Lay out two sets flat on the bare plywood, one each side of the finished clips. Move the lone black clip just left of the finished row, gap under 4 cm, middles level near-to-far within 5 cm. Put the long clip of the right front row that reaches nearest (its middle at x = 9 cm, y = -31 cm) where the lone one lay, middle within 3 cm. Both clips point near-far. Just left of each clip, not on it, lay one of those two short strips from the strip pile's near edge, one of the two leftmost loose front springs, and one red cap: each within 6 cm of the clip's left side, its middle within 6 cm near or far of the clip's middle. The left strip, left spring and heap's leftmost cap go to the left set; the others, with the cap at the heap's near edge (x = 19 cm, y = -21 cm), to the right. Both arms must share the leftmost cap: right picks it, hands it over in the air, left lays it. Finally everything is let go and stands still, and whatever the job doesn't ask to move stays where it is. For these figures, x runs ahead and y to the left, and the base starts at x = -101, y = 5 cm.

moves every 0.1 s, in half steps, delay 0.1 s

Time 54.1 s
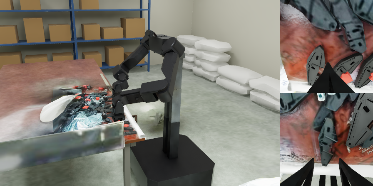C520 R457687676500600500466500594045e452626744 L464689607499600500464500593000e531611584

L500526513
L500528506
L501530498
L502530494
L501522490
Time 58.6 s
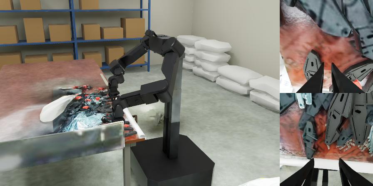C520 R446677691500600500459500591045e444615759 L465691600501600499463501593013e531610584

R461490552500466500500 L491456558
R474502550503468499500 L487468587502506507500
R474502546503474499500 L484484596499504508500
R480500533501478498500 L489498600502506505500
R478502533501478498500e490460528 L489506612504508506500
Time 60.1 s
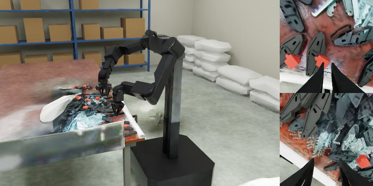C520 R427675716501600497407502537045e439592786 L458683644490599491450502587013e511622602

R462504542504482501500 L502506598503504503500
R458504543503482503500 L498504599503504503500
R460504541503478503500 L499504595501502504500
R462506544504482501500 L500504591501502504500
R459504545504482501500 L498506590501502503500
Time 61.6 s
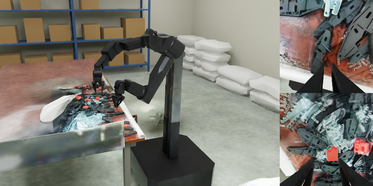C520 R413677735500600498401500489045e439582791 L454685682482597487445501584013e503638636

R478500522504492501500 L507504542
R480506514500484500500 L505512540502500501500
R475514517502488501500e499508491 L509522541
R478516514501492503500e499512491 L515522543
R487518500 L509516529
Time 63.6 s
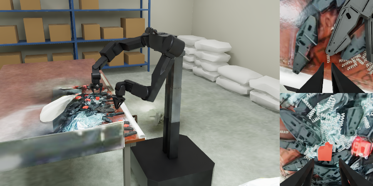C520 R408683740499600499402499478045e439584787 L454692690481597487444500583013e509643648

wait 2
R501504503501502498500 L501502503
R501510503501504498500 L501506503
R503512503500506500500 L503510503499502502500
R506512502500506500500 L504512501
R508510503 L504514499
R506510500 L501512498
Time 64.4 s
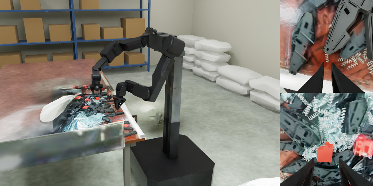C520 R408686742499600500402499481045e439585787 L455694691480597487446500584013e511645649

R502510501 L499510497
R501510498 L499512496
R501510496 L501514496
R501512496 L501512496
R501506498 L501508496e514506509
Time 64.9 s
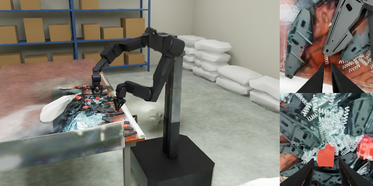C520 R408689742499600499402499482045e439587787 L454696691479597487446500584013e513646651

L499504496e513506506
L501502496
L499502496
L498500495
L498500495
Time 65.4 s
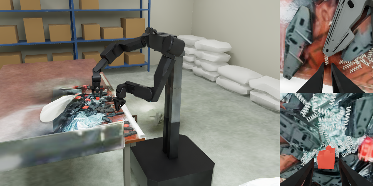C520 R409689742499600499402499482045e439587786 L455697691480597488446500584013e515647652

L498500495
L499500496
L499500496
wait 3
L499500496
R498498499500502500495 L499500496500502500495
R500498500500502500495 L499500496500502500495
R500498500500500500492 L501498498500500500495
R501498498500500500492 L502498501500500500495
R500498500500500500492 L500498500500502500495
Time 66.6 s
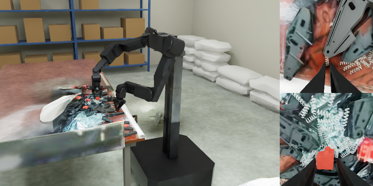C520 R408689741499600499402499482035e439587786 L455697691480597487445500583005e515647652

R503498499500500500492 L500498500500502500495
R500498500500500500492
R501498498500500500492
R501498498500500500495 L500498500500502500506
R503500499500500500495
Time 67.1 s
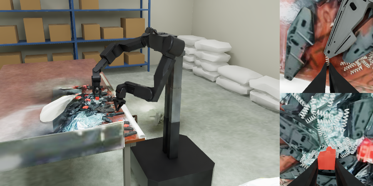C520 R408689741499600499402499482030e439587785 L454697691480597488445500584004e515647652

R503498499500500500506
hold
hold
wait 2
R500490500 L504490501
R500480500 L507484505
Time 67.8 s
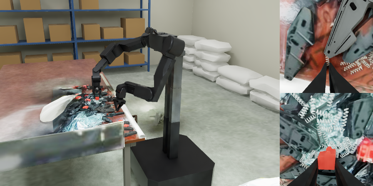C520 R408689741499600500402499483030e439587786 L455697691481597488445500584004e515647651

R503468499 L506476508
R496454501 L504470508
R501438490 L501448484498504506500
R515434476 L503428461499504508500
R535454449496496499500 L505442438499510510500
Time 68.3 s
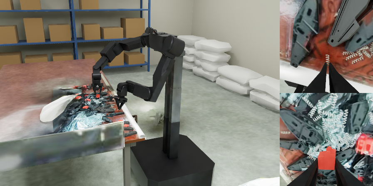C520 R411682741500600502401501484030e439584788 L459692691485598488444501583004e513645648

R543474437495494496500 L513466431499512508500
R546486435497494497500 L527482433501510503500
R549492426497494497500 L532486437504510501500
R554494423498494495500e496526473 L534488438504510501500
R555496428498494493500e498530474 L535490436504508501500
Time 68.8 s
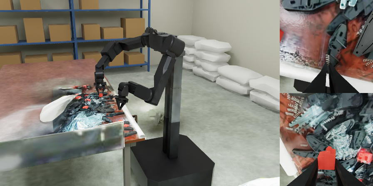C520 R419677728501600502402502483030e438583786 L462687673481597487450502587004e516641629

R560502430496496492500 L533490435503508503500
R556500435498494495500 L533488435503508503500
R555498432498494495500 L535488436504508501500
R555498432498496493500 L532486433503508503500
R558500431498494493500 L532486433503508503500
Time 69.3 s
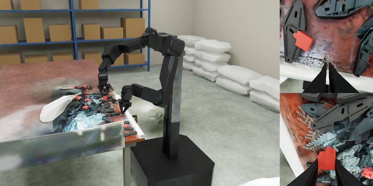C520 R430677713505600503402506481030e437589778 L468688656480597489456502590004e529639615

R556500435498494495500 L534488433502508501500e552466435
R556498435498496493500 L534488433501508503500e549460437
R558498435498496493500 L528482431499508504500
R555498432498496495500 L532484433501508503500
R559498434498494493500 L532488437502508501500
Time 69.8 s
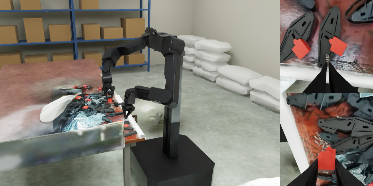C520 R442677698509600504403509479030e437594766 L475688638479597490461501592004e542632601

R556500435498494493500 L534488431502508501500
R554500436498496495500 L530486432501508503500
R551500439499498496500 L533486429499506502500
R551500439500498494500 L534488433499508502500
R551500437498498493500e508504433 L532488431497508501500
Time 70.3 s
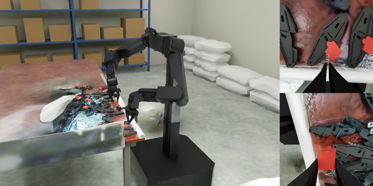C520 R455677683512599504404513476030e438598753 L481688621478597493468500595004e556623591

R542510440e508502433 L533490429498506499500
R532518452503498499500 L531492428498506499500
R525518453 L536498421496506499500
R515534469 L538504422497506497500
R510548489503500499500 L535508430
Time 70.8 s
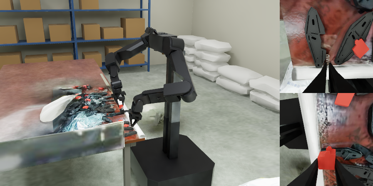C520 R465678669516599502405516475030e440600739 L487687605476597495476499597004e565612584

R502554505e514516479 L527508440497502497500e527474490
R495540502e508506482 L522506461
R494530500 L516514478
R494528498 L510520491
R497532503 L508522496
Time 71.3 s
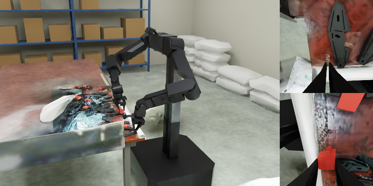C520 R466687667517598503405517475030e443603734 L491690594477597494476501597004e569608582

R498530506 L508522503
R499524504 L506520508
R499518502 L505516517
R499518502 L505516517
R501522503 L506518515
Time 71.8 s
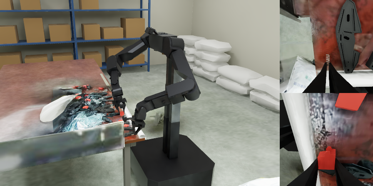C520 R466691668517598503405517475030e444605733 L492693592477597493475501597004e569609583

R499524502 L506522515
R499518504 L505516517
R499512504 L505510517
R499508504 L505504517
R499506504 L505504517
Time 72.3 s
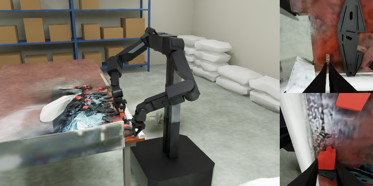C520 R466693668517598504405518475030e445606732 L492695592478597493475501597004e569610583

R499506504 L503502516
R499506502 L500500511
L498498506
L499498504
hold
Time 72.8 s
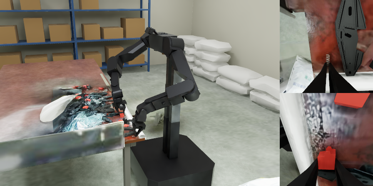C520 R466695668517598504405517476030e445607732 L493696593478597494476501597004e569611584

L499498504
hold
L499496502
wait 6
R502498501500500500517 L501498498500500500514
R500498500500500500517 L501498498500500500511
R500498500500500500512 L501498498500500500507
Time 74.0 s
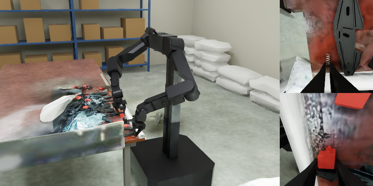C520 R466695668517599504405517475039e445607732 L492696593478597494476501597011e569611584

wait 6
R500492500 L501492498
R500486500 L499484497
R499480497 L497476501
R497474497 L497470497
R498458499 L499458491
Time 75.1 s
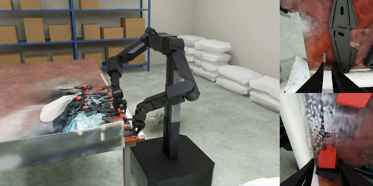C520 R467694669516598505405517475045e445606732 L492694595478598495478500597014e569610583

R498438499 L499448491
R491446497 L496460492
R487468495 L495480496
R492486499 L499494497
R494488500 L499494497
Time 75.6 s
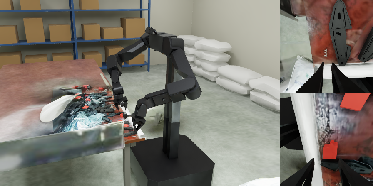C520 R467688668516599505405517474045e443604733 L492688595478597494478501597014e570607582

R493488502 L499494496
R494488500 L499494497
R491490501 L499494496
R492490499 L499494496
R496494499 L499496496
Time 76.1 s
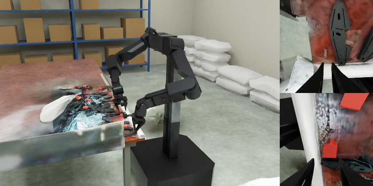C520 R467687668517598505405517475045e443603734 L492688595478597495477500597014e570607582

L501496498
L501498498
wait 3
R494492511500498500495 L480484514
R489486519500498500495 L459470532
R482480528499498502492 L434458551503504503500
R481484529499492504492 L418468565507506505500
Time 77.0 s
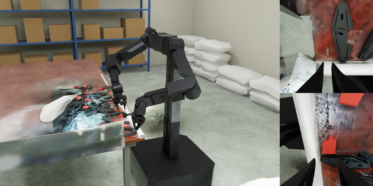C520 R465685670517599505405517474040e442602736 L491684595482598493475502597014e568607582

R486490529496486505492 L421488568506506502500
R486494529495484507492 L425496565504504499500
R490496522498490506492 L450498540
R490500524500490506492 L450500534503502499500
R490502524499484508492 L448506535502500494500
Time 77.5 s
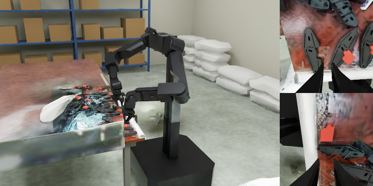C520 R462682676513599502407513465023e439598743 L477681608483599498478499598014e554616586

R487502531499484508492 L422502547503500497500
R490502522500490506495 L446504540
R490502522498490506500 L453504532503502499500
R490504524497484508500 L448506533502500494500
R487502532499482508500 L426500542501500496500
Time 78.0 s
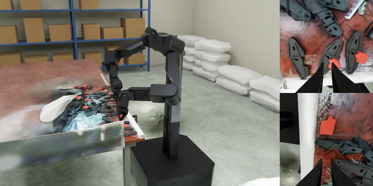C520 R460682680508600501411508456015e438596746 L466681616486599500478497598014e544619589

R491502520501490504500 L443500542e433500517
R493502521499490504500 L452504536501502496500e433492515
R490504524497486508500 L449504531501502492500
R485502533499484510500 L429500539502500494500
R490500522501490504500 L447500543
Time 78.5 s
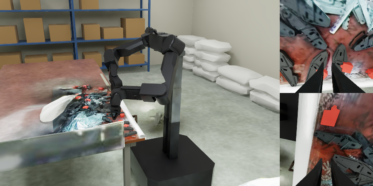C520 R457683684503600498416502446015e437594749 L454681624490599503478495598014e529620594

R493502521501488504500 L453502539501500496500
R490504524497484508500 L447502537500500494500e428480526
R487504532499484508500 L428498543501500496500e411474533
R492502523501490504500 L444494534
R493506519501490504500 L450500534499502497500
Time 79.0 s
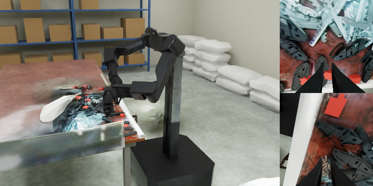C520 R455683689499600496422497437015e436592752 L442680634493600506479492597014e514619600

R490510522498486506500 L447504537500500494500
R490512528500486506500 L433500547502500494500
R490508524500492506500 L446492541e436472533
R496512511 L462508523499500497500e449472525
R499518508 L470516509494502498500
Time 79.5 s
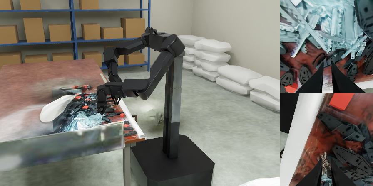C520 R454684692496600494428492431015e435591755 L432681644496599510479489597014e502617609

R501522509 L469520510497500497500
R501522509 L471514524
R499522508 L474506521499500497500
R501524511 L483506507
R503526510e508522503 L487508502e480484508
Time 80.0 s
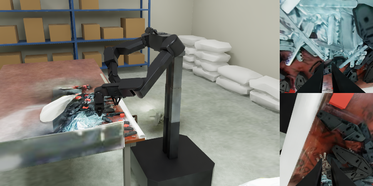C520 R453685692495600493428491431015e436592755 L428686645498600509479491597014e497616613

R504526508e508524501 L490510503e483486507
R506526508 L488508498495504502500
R497518503 L487510500
R495516502 L490508503
R499514502 L494504506
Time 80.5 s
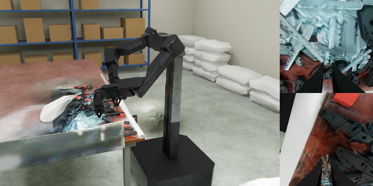C520 R453688693495600494429492430015e436594755 L427689645498600509479490597014e496615614

R501512503 L492500510
R504512501 L492500510
R504512501 L492500510
R504512501 L493500508
R503508499 L496500507
L496498501
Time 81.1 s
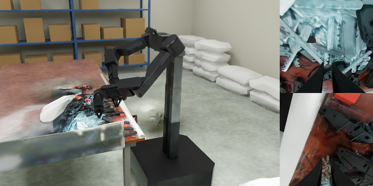C520 R453690694495600495428492431015e437595755 L427689646498600509479491597014e495615615

L496496499
L496496499
L496494501
L497496501
L498496499
hold
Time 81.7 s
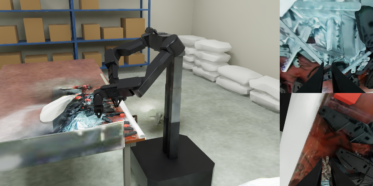C520 R453690693495600495428492431015e437595755 L427689646498600509479491597014e495615615

hold
R501502503 L500502500
R501506503 L500508500
R501508503 L502512501
R499510504 L506516500
R499510502 L508518501
R499510504 L508518501
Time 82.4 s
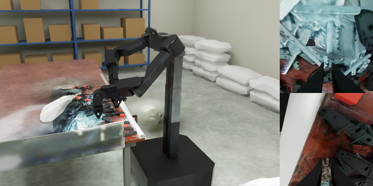C520 R453692693495600494428492431015e437596755 L426690646497600508480491598014e494615616

R501510503 L508518501
R499508502 L510522501
R499510502 L512524502
R499510504 L513526505
R497512503 L513526505
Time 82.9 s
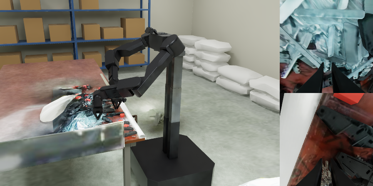C520 R453694693495600493428492431015e438598754 L425692645496600508480491598014e494616617

R495512502 L513526505
R497508503 L514522503
R498504506 L516518503
R502502507 L515514505
R500502506 L513512505
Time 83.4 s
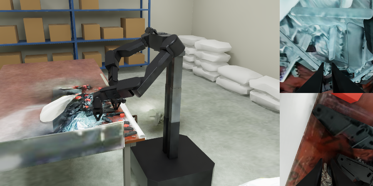C520 R452695693495600493428492431015e438598753 L425694645496600508480492598014e494616618

R500502506 L514512507
R500502506 L513512505
R501502504 L513512506
L511510504
L511510504
L511510504
L511510504
L511510504
L511510504
L511510504
L511510504
L511510504
L511510504
R499498502 L513504505
R499498504 L515500505
R500498506 L518496504
R500496506 L518492504
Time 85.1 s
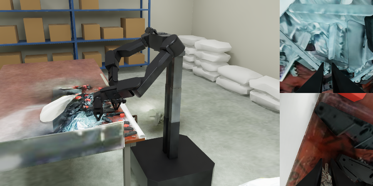C520 R452696693495600494428492431015e438598753 L426695646497600508479492597014e494617618

R499496508 L508490501
R497496508 L501494496
R496496507 L496494488
R496496507 L496496486
R495496509 L496498486
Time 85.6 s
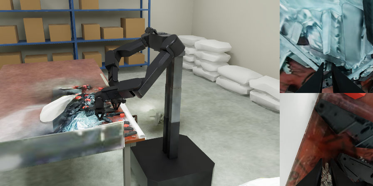C520 R452696694495600494428492431015e438598754 L428695648498600509480490598014e495618618

R495496509 L496500488
R494498506 L492500487
R494498506 L491502484
R494498506 L492500480
R494498506e501504509 L494500481
